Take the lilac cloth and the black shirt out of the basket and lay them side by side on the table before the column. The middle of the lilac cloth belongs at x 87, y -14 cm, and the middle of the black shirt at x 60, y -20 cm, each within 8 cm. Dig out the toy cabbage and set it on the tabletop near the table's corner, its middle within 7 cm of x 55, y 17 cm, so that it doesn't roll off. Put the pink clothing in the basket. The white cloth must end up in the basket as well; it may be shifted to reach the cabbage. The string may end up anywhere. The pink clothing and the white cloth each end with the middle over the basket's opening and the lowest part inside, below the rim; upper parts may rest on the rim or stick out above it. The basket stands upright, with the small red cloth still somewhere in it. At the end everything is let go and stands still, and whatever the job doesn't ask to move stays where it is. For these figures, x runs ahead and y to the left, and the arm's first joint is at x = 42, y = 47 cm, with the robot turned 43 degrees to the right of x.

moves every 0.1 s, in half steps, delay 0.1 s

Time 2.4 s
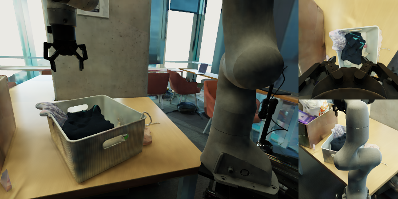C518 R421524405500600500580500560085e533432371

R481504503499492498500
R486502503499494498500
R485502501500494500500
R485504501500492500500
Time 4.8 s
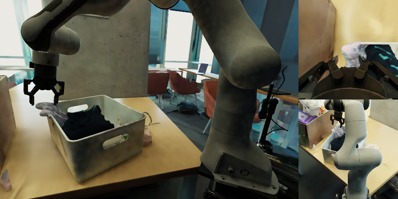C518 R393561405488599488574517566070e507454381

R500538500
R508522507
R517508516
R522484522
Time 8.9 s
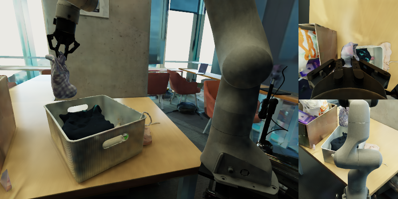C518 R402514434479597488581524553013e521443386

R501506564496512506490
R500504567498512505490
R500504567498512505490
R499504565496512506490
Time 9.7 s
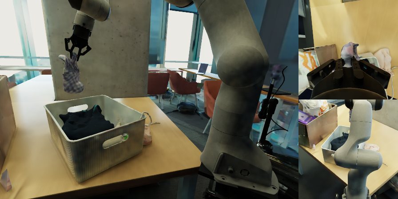C518 R403517462468594489587534535013e519450396

R501506564498512505490
R501512564498514505490
R499518565496514506490
R502528562495514507490
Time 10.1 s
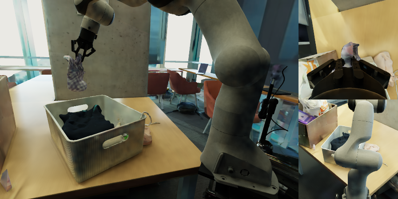C518 R404519476463593490589538526013e517456402

R503532559495516507490
R499542547498510505490
R497550539499504503490
R498560528
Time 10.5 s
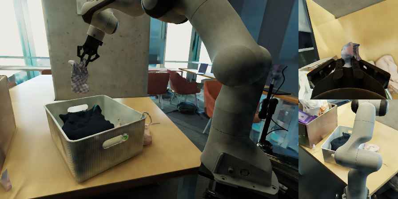C518 R404527487459591492589542517013e516462408

R501560524
R502562513
R500562504
R498566501
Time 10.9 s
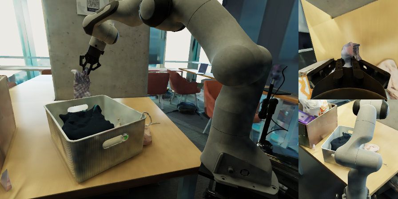C518 R405540491459591491589542516013e514468411

R499566503
R504566503
R506564504
R513562504
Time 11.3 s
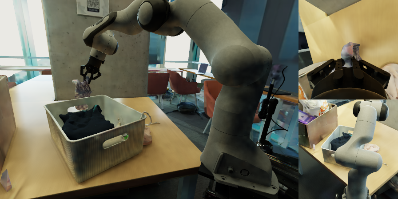C518 R405555491459591491589542516013e513472413

R519560506
R530558507
R535554507
R539552507
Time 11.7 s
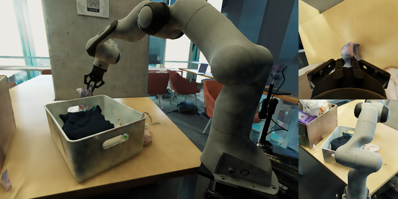C518 R410568492459591491589542516013e513475415

R541552506
R539554507
R537556506
R527554504
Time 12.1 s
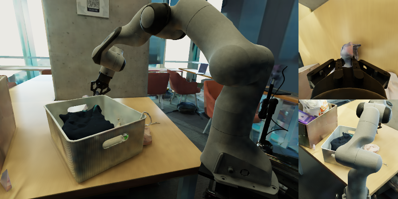C518 R419579493459591492589542516013e516475417

R520546503
R514534502
R507518501
R507516501
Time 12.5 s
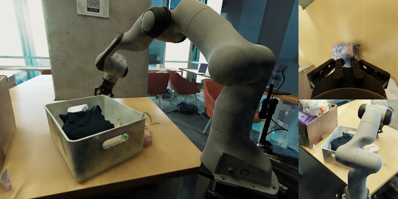C518 R423587494459591492589542516012e516478419

R504518500
R507522501500500500490
R507520501500500500490
R504514500501500502490
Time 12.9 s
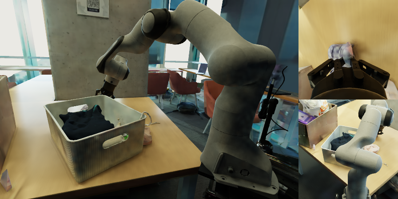C518 R424591495459591492589542516010e517479420

R505514502
R507516501
R505512502
R502508499498500501540
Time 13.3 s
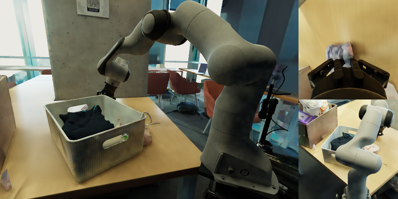C518 R426593495459591492589542517010e517480421

R500504500498500501540
R500504500498500501540
R500502500500500500540
R499502498500500500540
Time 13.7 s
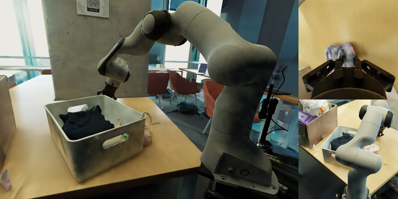C518 R426594495459591492589542516034e517480421

R499502498500500500540
R500502500500500500539
R501502502500500500530
R501502502500500500522
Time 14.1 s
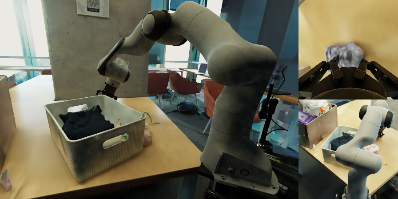C518 R426594495458591492589542516068e517480421

R500500500500500500513
R500500500500500500505
hold
hold
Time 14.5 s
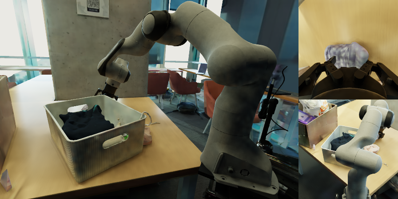C518 R426594495459591492589542516085e517480421

R525486505
R552474510
R548430507500504496500
R524398499499508494500
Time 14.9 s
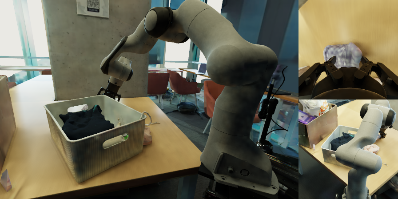C518 R432590497459591493590542515085e520475420

R500384482500510491500
R506394477500510491500
R516408465500510491500
R515406454498508492500
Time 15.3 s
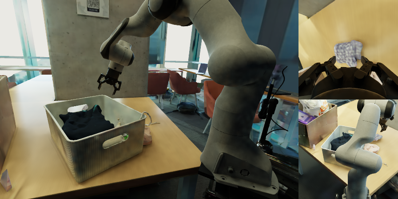C518 R433567494463593495592537509085e523460413

R511424438500508491500
R512446436501510493500
R514474435501510493500
R515482436502508495500
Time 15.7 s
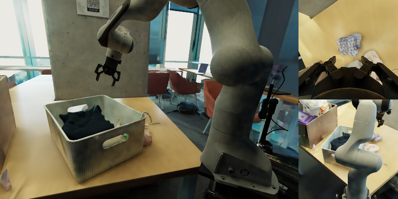C518 R435553482467594497594533503085e527447402

R513488437500506496500
R514494435500506496500
R514502435500506496500
R511504434502506495500
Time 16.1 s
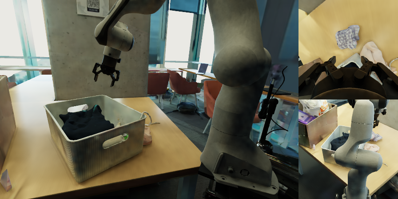C518 R437551468471596498596529499085e530441394

R513506433500506496500
R514506435500506496500
R515508436501506497500
R512508436503506496500
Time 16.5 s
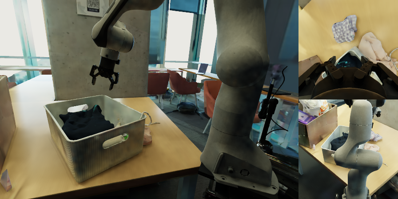C518 R439552454473596499596526495085e533437387

R511508434502506495500
R512508436500506496500
R514506444501506497500
R512506453501506497500
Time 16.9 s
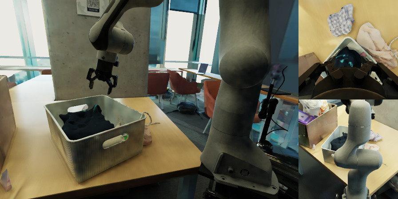C518 R440554441476597501597524491085e535434382

R510504461
R505502479
R507502483499502498500
R506502481
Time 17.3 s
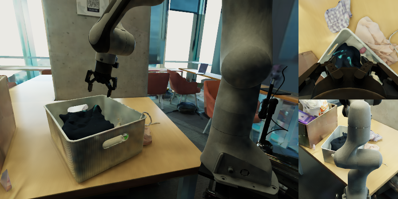C518 R441555434477597502597523490085e537432379

R504500478501502497500
R506498481
R507500487
R507502487500504500500
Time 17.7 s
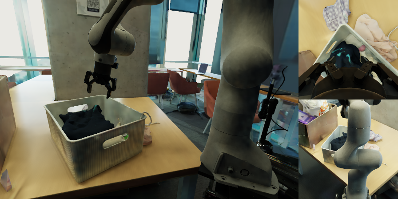C518 R442556430479598502597521489085e537432377

R504502487
R505500484
R504498491
R504498498
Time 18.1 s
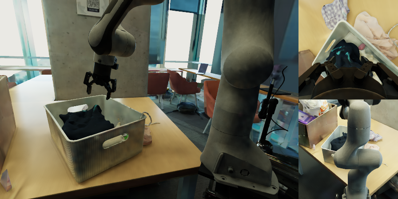C518 R442556427479598502597521488085e538431377

hold
hold
R503526501
R502552504
R499544503
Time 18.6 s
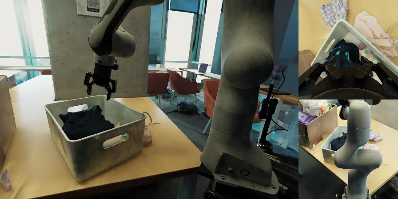C518 R443559427479598502597521487085e537432377

R495536503
R494524501
R496538500
R496528502
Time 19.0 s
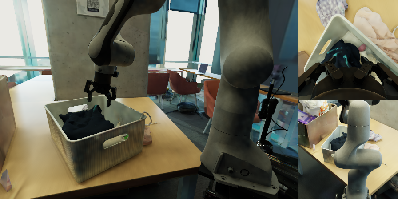C518 R442567428479598503597521487085e532434380

R496516500
R496510502
R496518502
R495520503
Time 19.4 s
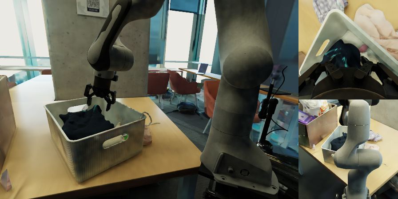C518 R441571428479598503597521487085e529437381

R496514502
R498512501
R498514501
R497510499
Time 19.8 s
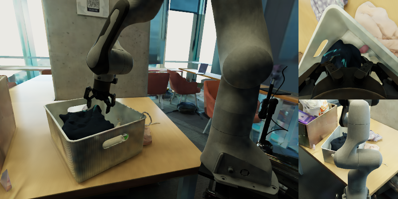C518 R441575428479598503597521487085e527438383

R496506502500500500460
R498500501500500500460
R500502500499500498460
R502502499499500498460
